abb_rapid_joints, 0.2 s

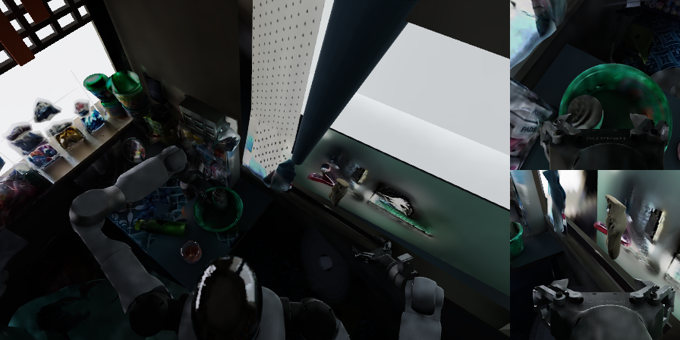R joints -143 48 112 121 54 -31 -50, 299 -462 294, 75 31 -58, 38 -92 0, 102. L joints 142 44 -88 -81 -49 14 61, 525 143 181, -3 -46 -89, -100 9 -2, 90. Camera -83 -44 1375, 53 0 -85, 4 -100 2
T_ROB_R: MoveAbsJ [-142.5,47.9,111.6,121.2,53.8,-31.4,-50.1], vmax, fine, tool0;
T_ROB_R: g_MoveTo 101.8;
T_ROB_L: MoveAbsJ [142.3,44.0,-88.0,-80.8,-49.2,14.2,60.7], vmax, fine, tool0;
T_ROB_L: g_MoveTo 90.3;

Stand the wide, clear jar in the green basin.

T_ROB_L: MoveAbsJ [141.0,43.4,-87.7,-82.3,-48.2,14.0,61.5], vmax, fine, tool0;
T_ROB_L: g_MoveTo 101.8;
